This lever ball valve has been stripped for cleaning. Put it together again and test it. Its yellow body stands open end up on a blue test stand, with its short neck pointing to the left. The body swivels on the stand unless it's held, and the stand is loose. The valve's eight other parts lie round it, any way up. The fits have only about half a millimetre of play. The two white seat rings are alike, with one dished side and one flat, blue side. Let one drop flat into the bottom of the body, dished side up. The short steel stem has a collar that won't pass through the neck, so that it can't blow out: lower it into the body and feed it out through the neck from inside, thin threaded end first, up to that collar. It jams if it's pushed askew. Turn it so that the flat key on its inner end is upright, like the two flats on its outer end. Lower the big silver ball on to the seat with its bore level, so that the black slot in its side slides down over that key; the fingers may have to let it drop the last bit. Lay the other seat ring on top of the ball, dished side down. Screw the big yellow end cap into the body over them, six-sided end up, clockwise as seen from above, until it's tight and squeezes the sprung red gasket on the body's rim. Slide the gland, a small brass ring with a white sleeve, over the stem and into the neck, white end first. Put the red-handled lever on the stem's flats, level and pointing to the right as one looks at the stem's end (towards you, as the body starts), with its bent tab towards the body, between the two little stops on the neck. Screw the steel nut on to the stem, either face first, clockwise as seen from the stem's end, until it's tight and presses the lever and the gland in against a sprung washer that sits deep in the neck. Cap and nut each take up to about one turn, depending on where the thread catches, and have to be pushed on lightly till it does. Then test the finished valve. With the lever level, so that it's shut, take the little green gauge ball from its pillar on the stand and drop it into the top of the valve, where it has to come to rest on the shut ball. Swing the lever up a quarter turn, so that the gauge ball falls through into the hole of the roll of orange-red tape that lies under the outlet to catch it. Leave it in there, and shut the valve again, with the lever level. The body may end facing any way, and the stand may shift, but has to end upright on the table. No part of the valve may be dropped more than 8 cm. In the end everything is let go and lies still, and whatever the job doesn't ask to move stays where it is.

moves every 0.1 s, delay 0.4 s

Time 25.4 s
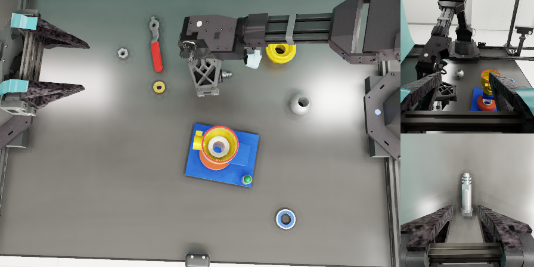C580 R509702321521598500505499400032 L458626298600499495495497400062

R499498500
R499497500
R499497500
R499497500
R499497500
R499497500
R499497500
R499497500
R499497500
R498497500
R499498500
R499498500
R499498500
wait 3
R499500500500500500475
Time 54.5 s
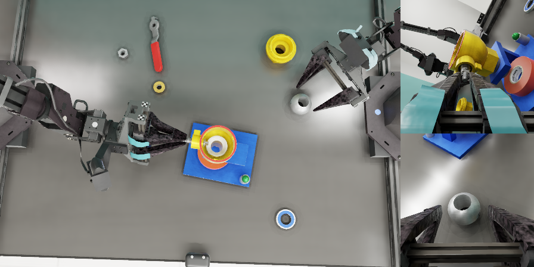C580 R560695304428549451450511586061 L495669276599502485492590458011

R498508496
R498506497
R500504498
hold
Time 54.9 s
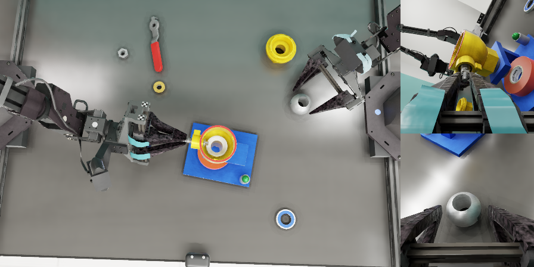C580 R559697303428549451450511586061 L495669276599502485492590458011

hold
hold
hold
R501500499501500501467
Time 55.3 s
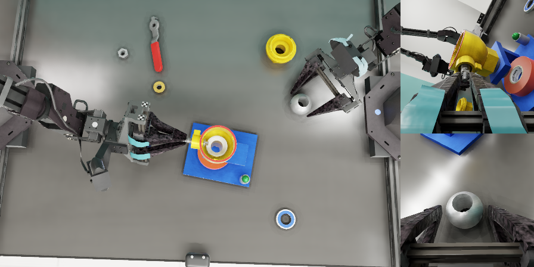C580 R558699302428549451450512586061 L495669276599502485492590458011

R500499500501500501467
R501500500500500500478
R501500499499500500482
R500500499499500500482
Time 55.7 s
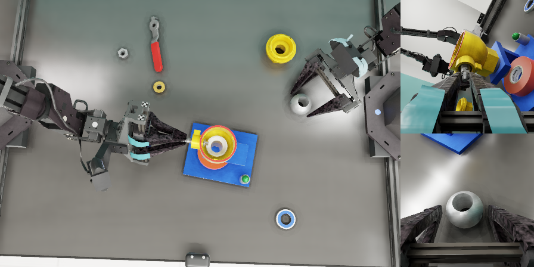C580 R558699302428549451450511586050 L495669276599502485492590458011

R500499500500500500482
R500487500
R500475500
R492469495507497497490
R484468490514493493490
R478469485518489491490
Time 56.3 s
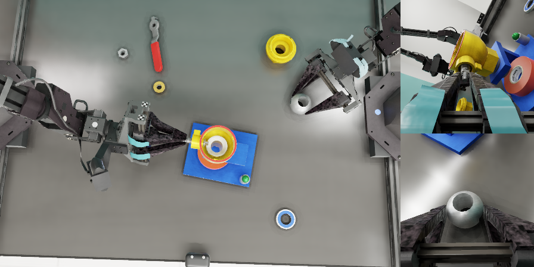C580 R558698302428549451450512586047 L495669276599502485492590458011

R474468487521489491490
R471466492522489492490
R469464492522489493490
R468463493522489493490
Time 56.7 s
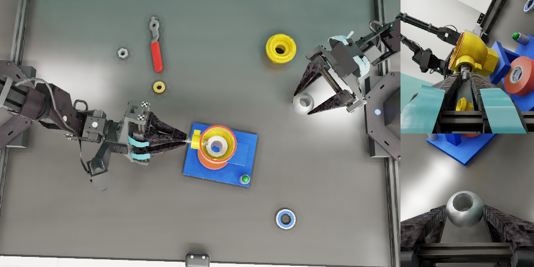C580 R556689298437560452446510583047 L495669276599502485492590458011

R467462492522489493490
R466460492521489494490
R465459491521488494490
R466459489520488494490
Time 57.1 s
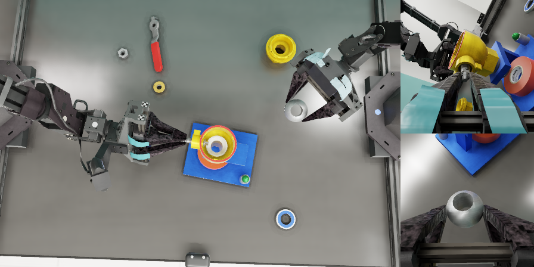C580 R549680293454579460436503577047 L495669276599502485492590458011

R466460488520489493490
R466460488519489493490
R466460487519489493490
R466459486518490493490
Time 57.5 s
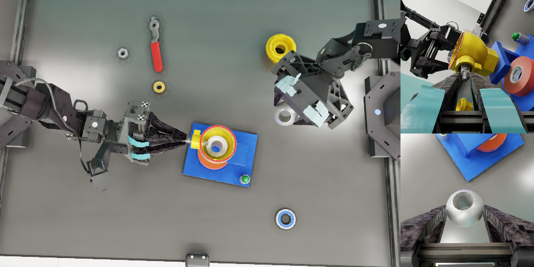C580 R541670289472592474426496567047 L495669276599502485492590458011

R466458485518490493490
R467461484518490493490
R467466484517490493490
R468480484517490493490
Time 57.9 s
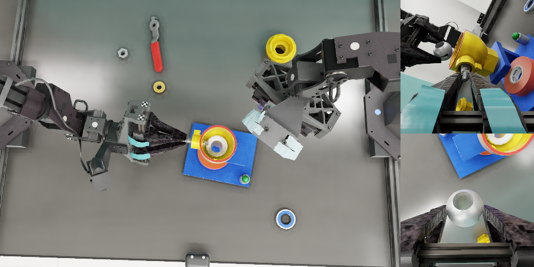C580 R533660286489599494417494555047 L495669276599502485492590458011

R468491484517490494490
R471500484515491495490
R474503485513492496490
R477502487510493497490
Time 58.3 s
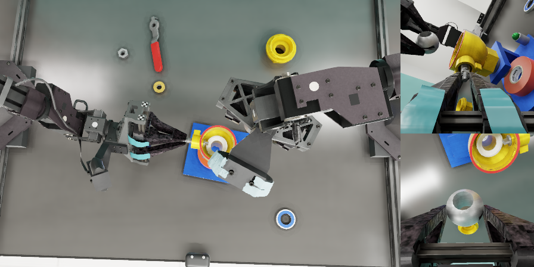C580 R524652282503599515410496543047 L495669276599502485492590458011

R483497491506495500490
R485494493504496501490
R486494493504496502490
R486494492504496502490
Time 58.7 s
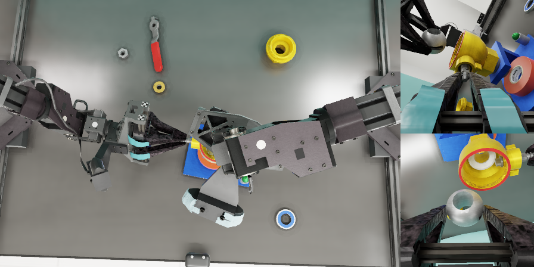C580 R517657278513593533406501534047 L495669276599502485492590458011

R487493491503495502490
R488493492503496502490
R488493492503496502490
R488492492502496502490
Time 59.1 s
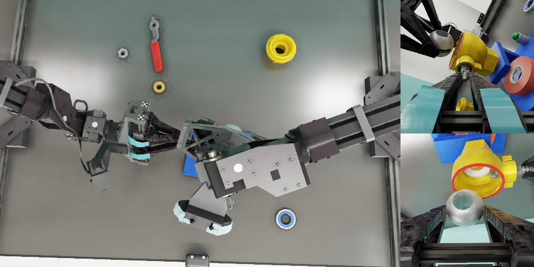C580 R514659277516590540405503531047 L495669276599502485492590458011

R489491492501497503490
R491490494500498504490
R492488495499498505490
R493487495499498505490
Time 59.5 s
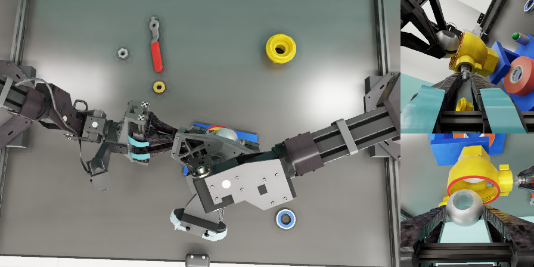C580 R512661276518587545404505528047 L495669276599502485492590458011

R493487496499498505490
R493487495498498505490
R494487495498498505490
R495489496498499504490
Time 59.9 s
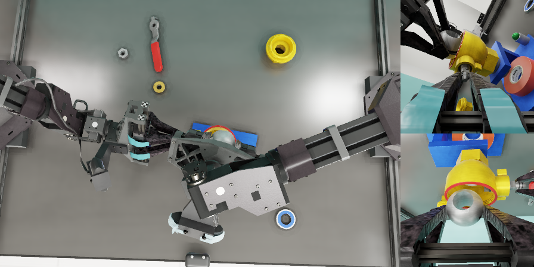C580 R511662276519587547404506527047 L495669276599502485492590458011

R497491497499499503490
R499492499
R500494500
R500495500
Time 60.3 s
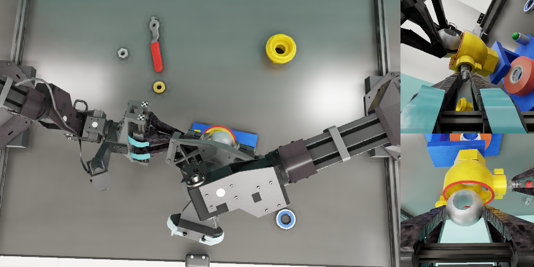C580 R510661275516587546404504526047 L495669276599502485492590458011

R500495500
R500497500
hold
hold
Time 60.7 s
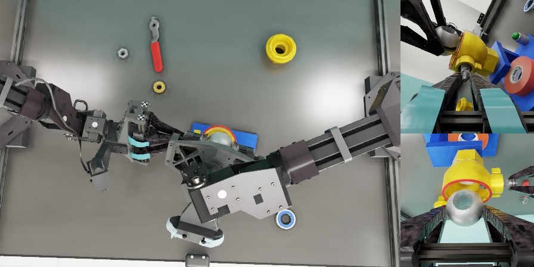C580 R510660275515588546403503526047 L495669276599502485492590458011

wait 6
R500505502
R500508503
R501510504
R502510504501501499490
R502510504
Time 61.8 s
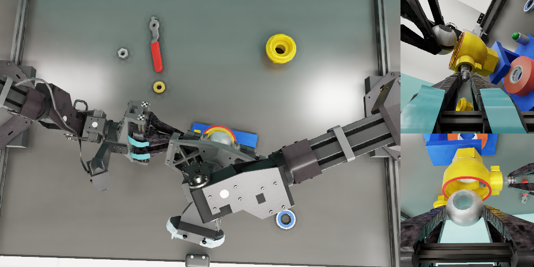C580 R510659275514588546403502525047 L495669276599502485492590458011

R503511504
R503512504
R502511504
R502507503
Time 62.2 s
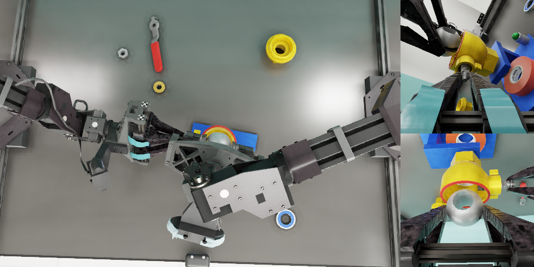C580 R509661275513588546403502525047 L495669276599502485492590458011

R502506503
R503505503
R503505503
R503505503
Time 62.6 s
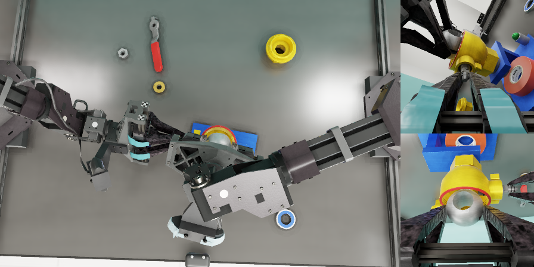C580 R509663275513588546403501524047 L495669276599502485492590458011

R502505503
R501504503
R501503503
R501502503
R500502502
hold
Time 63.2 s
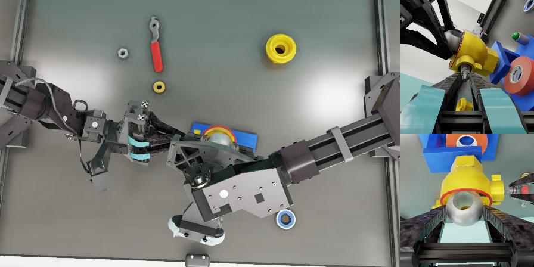C580 R510664275513588546403502525047 L495669276599502485492590458011

hold
hold
hold
R500502500500501499490
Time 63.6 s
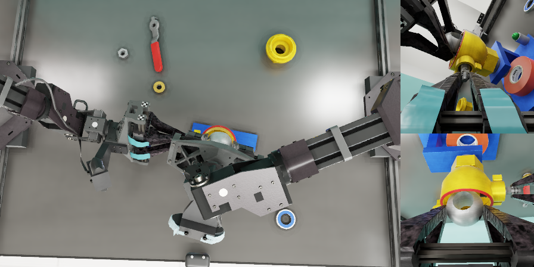C580 R510664276514588546403502526047 L495669276599502485492590458011

R500503501
R499502501
R499502500
R499502500
R499502499
R499502499
R499502499
R499502499
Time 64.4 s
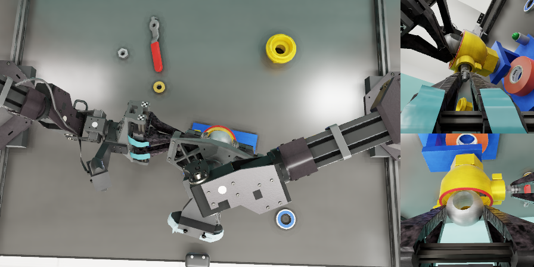C580 R510664276515588546404503526047 L495669276599502485492590458011

hold
hold
hold
hold
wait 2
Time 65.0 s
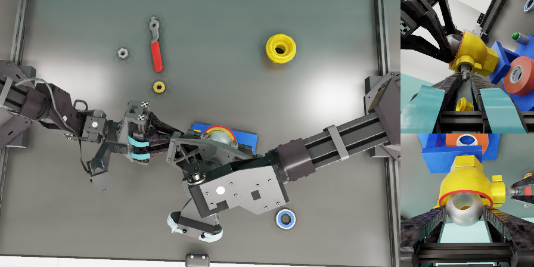C580 R510665276515587546404503527047 L495669276599502485492590458011

R501500500500501500514
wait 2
R500500500500500500492
R500500500500500500491
R500500500500500500494
